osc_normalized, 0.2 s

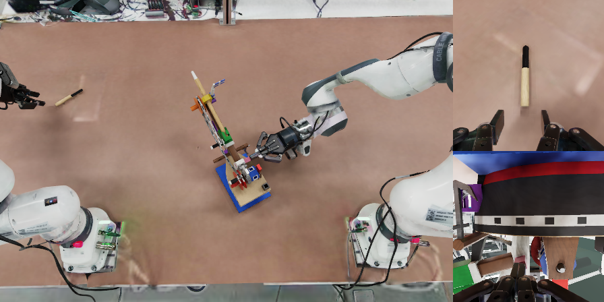R 218 -74 148, -45 89 0, -89 -45 -1, 1. L 500 787 85, 30 -37 -88, -79 -62 -1, 46. Camera -85 18 1042, 34 0 -94, -1 -100 -1

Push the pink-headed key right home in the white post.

[-0.010, 0.019, 0.002, 0.000, 0.000, 0.000, 1.00, 0.001, 0.000, 0.002, 0.000, 0.000, 0.000, -0.07]
